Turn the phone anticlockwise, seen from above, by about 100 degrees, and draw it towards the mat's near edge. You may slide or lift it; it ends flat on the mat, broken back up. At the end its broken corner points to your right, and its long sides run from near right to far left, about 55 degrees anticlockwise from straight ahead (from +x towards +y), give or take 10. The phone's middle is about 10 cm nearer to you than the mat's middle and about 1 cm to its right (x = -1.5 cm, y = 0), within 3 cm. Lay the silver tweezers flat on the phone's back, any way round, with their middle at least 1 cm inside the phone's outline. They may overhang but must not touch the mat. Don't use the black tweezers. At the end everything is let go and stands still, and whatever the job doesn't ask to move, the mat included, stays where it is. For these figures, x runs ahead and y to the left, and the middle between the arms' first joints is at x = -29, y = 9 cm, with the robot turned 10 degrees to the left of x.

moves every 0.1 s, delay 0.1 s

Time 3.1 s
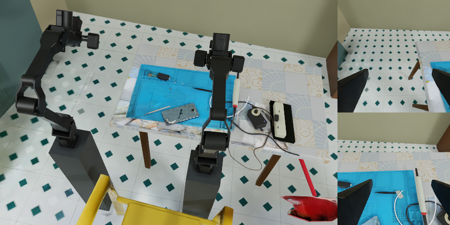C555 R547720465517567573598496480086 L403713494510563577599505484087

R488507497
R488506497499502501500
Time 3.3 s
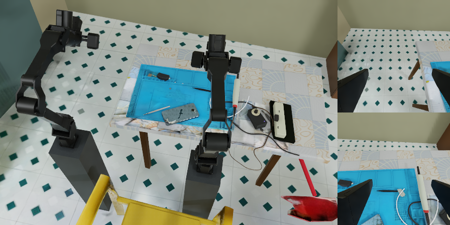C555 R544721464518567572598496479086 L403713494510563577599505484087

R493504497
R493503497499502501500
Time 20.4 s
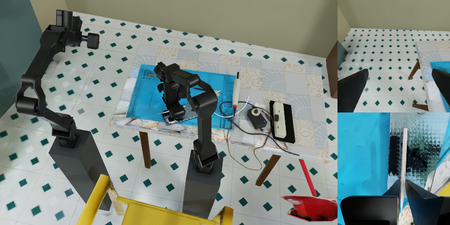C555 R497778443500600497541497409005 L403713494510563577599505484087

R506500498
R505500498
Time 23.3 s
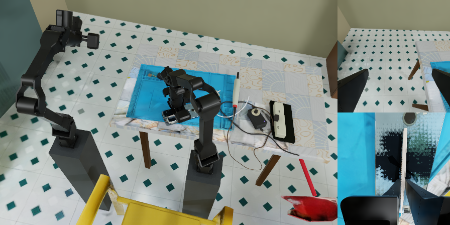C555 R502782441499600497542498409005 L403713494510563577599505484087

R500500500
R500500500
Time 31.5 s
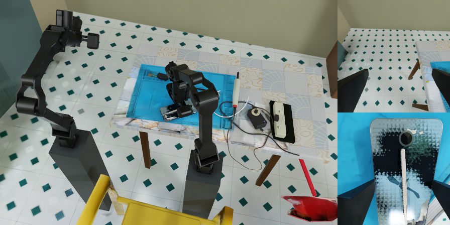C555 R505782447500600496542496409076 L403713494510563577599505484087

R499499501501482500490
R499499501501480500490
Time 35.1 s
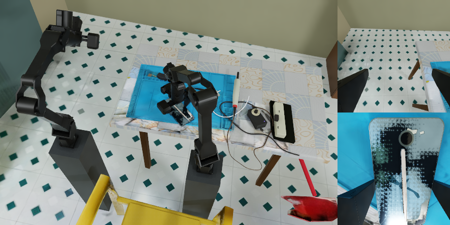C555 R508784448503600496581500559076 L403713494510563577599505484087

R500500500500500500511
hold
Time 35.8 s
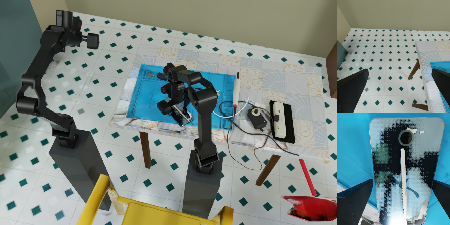C555 R508784448503600495581500559085 L403713494510563577599505484087

R500483501
R500470499
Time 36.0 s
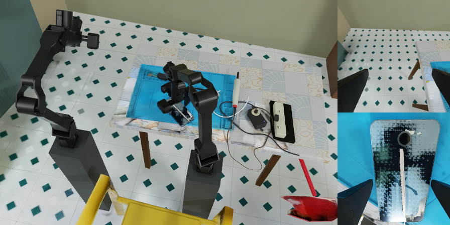C555 R508780448503600496581500559085 L403713494510563577599505484087

R501460499
R501457495
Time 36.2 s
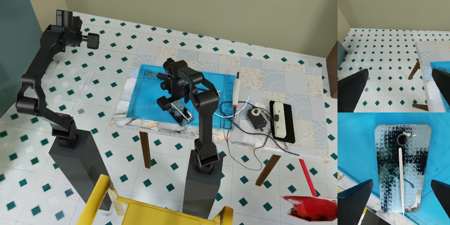C555 R508773448503600496581500559085 L403713494510563577599505484087

R503458493
R503467492
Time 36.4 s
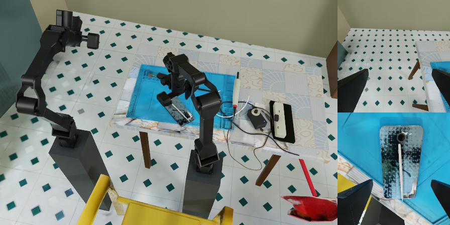C555 R508764446503600496581500559085 L403713494510563577599505484087

R503475492
R502487496
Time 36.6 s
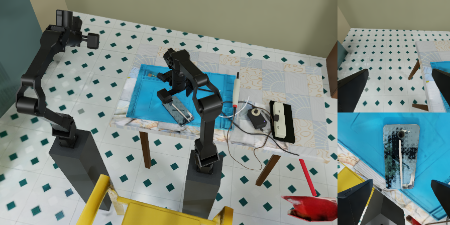C555 R509759445503600495581500559085 L403713494510563577599505484087

R500495499
hold
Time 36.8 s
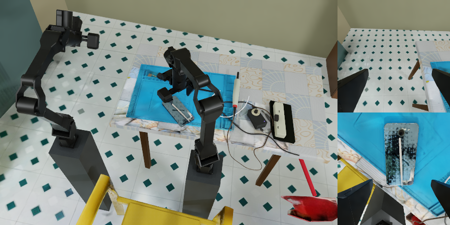C555 R509758444503600495581500559085 L403713494510563577599505484087

hold
hold
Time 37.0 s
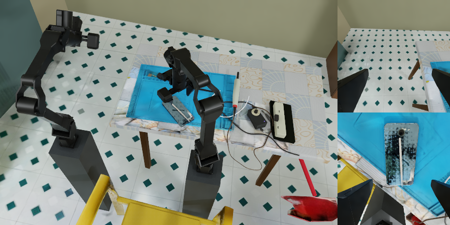C555 R509758444503600495581500559085 L403713494510563577599505484087

hold
hold
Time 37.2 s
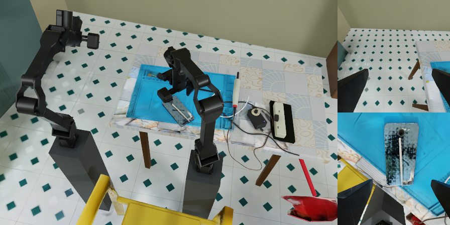C555 R509758444503600496581500559085 L403713494510563577599505484087

hold
hold
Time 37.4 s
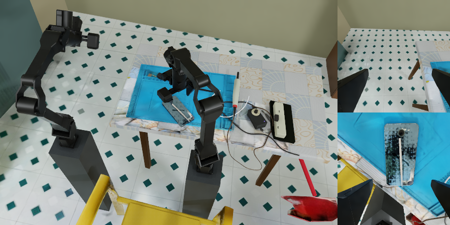C555 R509758444503600496581500559085 L403713494510563577599505484087

hold
hold
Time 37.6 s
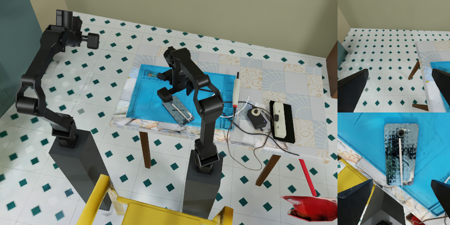C555 R509758445503600496581500559085 L403713494510563577599505484087

hold
hold
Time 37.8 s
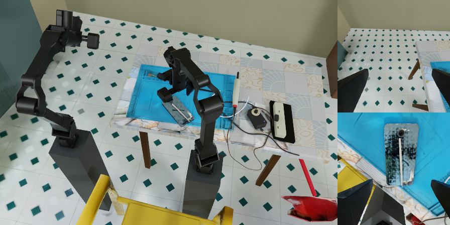C555 R509758445503600496581500559085 L403713494510563577599505484087

hold
hold
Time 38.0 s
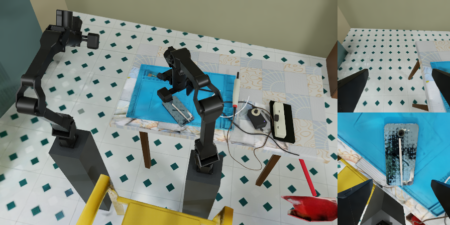C555 R509758445503600496581500559085 L403713494510563577599505484087

done
